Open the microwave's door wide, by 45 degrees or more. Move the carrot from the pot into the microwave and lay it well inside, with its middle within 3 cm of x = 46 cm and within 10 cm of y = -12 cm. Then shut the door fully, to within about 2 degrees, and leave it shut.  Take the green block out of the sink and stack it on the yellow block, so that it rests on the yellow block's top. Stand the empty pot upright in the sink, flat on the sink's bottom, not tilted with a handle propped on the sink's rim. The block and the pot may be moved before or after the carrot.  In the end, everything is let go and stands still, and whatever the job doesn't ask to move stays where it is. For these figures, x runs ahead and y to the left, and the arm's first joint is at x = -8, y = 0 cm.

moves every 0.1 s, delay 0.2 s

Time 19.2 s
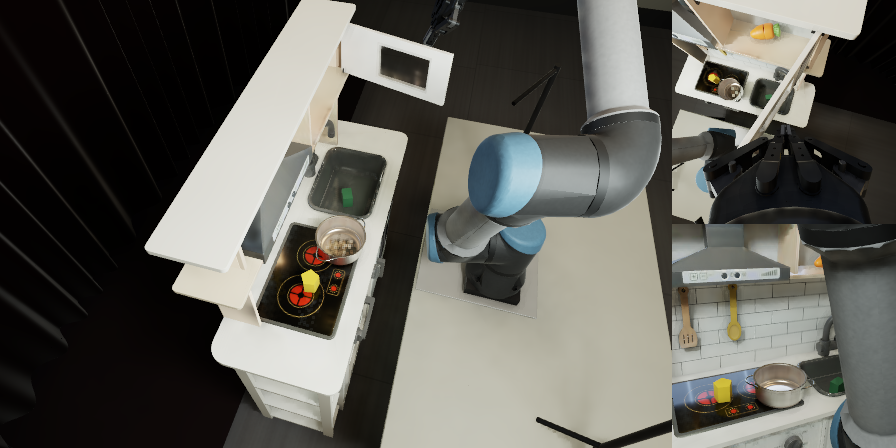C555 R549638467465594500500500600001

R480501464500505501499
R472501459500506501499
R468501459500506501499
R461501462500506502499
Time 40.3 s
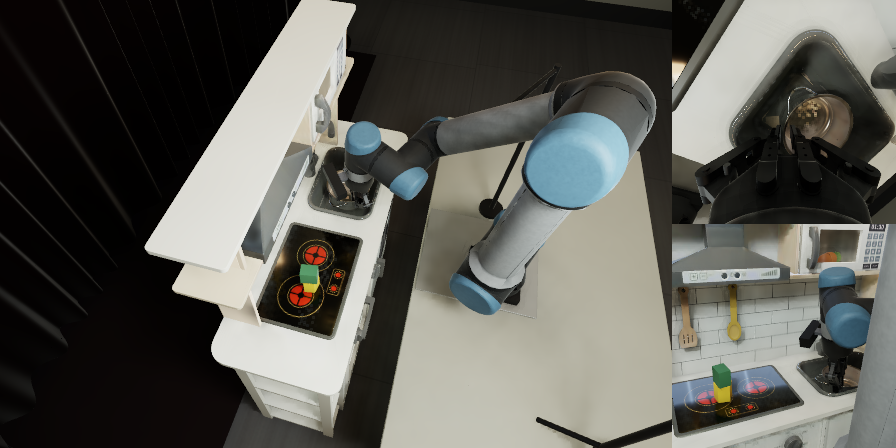C555 R513737436499598519460482590027

R500479497500501499500
R501467493
R501462490
R504458484501501500500
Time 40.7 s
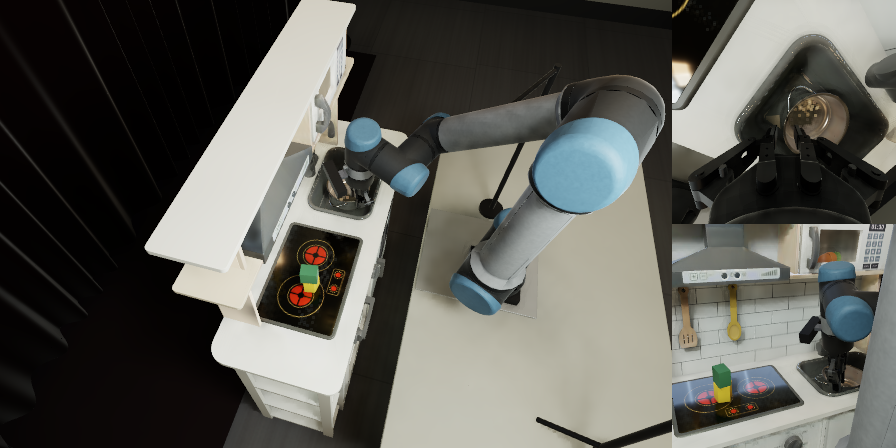C555 R514732435501598519461483590027

R505457481
R509463488501500501540
R511470497500498502540
R507484503500498502540
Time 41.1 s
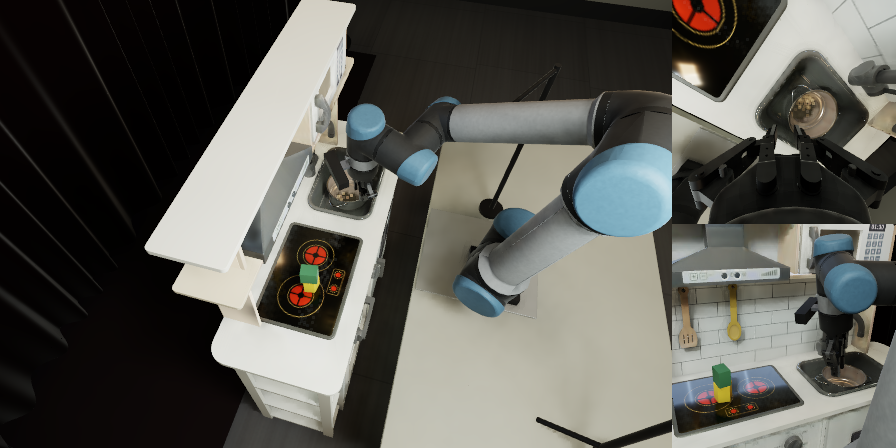C555 R516717429501598519461483590028

R502492501500499501531
R499498500500500501519
R499498500500500500508
R499498500
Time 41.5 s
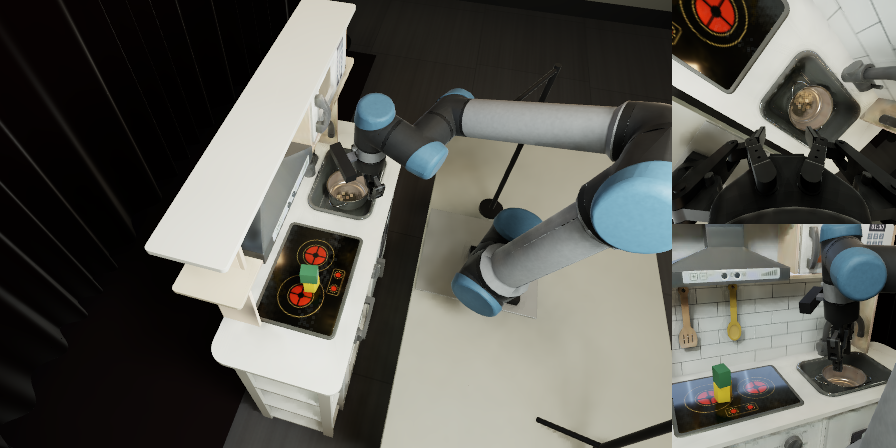C555 R518714429500598519460482590070

hold
hold
hold
hold
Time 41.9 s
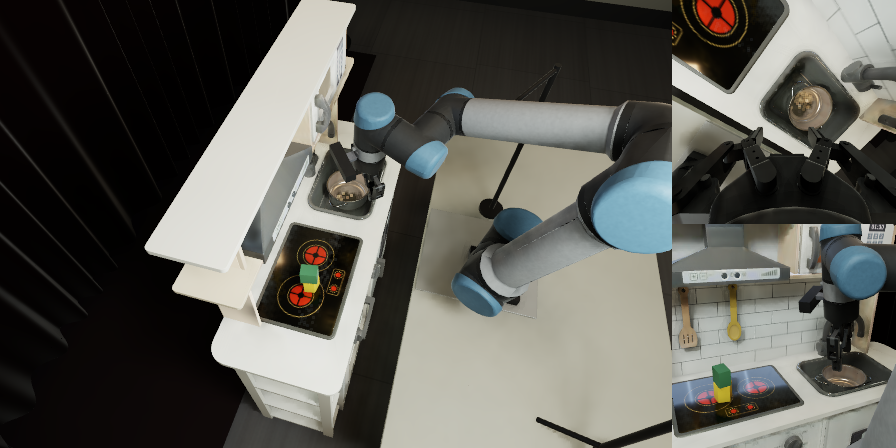C555 R518713429500598519460482590070

hold
hold
hold
hold
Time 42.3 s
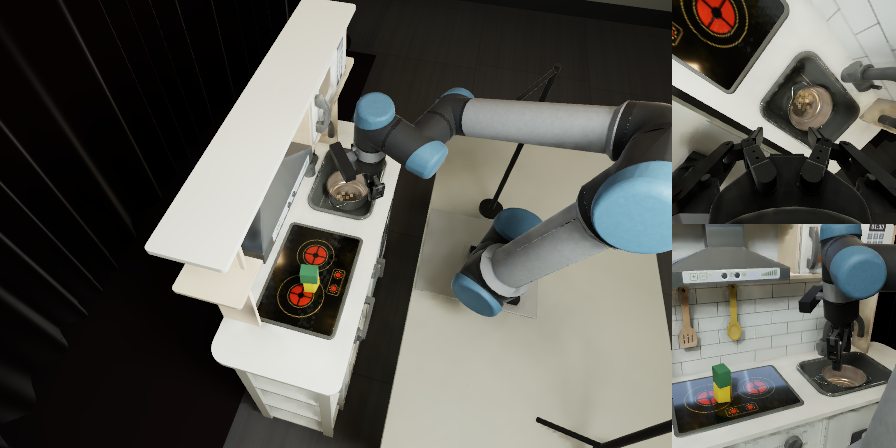C555 R518713429500598519460482590070

hold
hold
hold
hold
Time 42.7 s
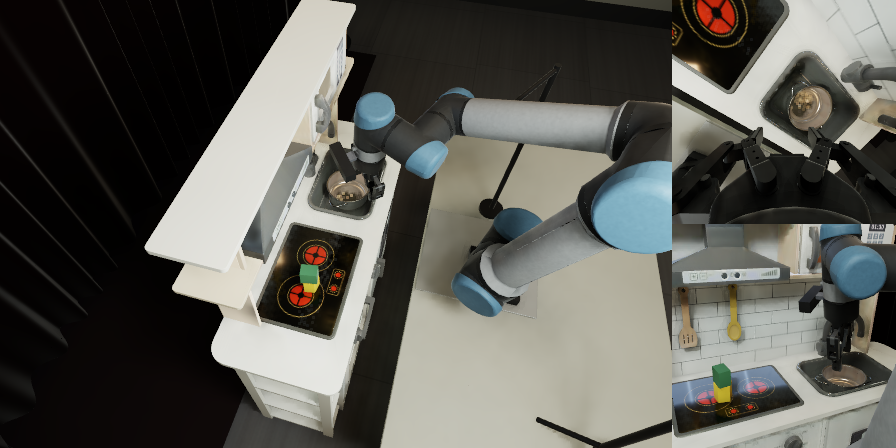C555 R518713429500598519460482590070

hold
hold
hold
hold
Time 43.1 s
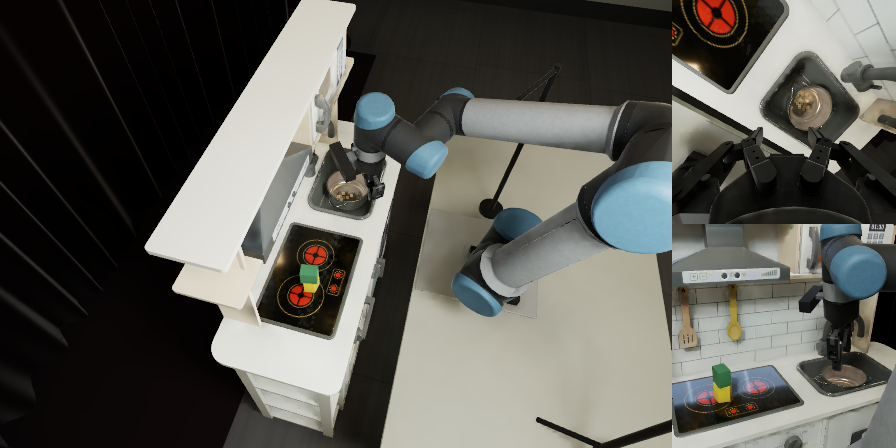C555 R518713429500598519460482590070

done
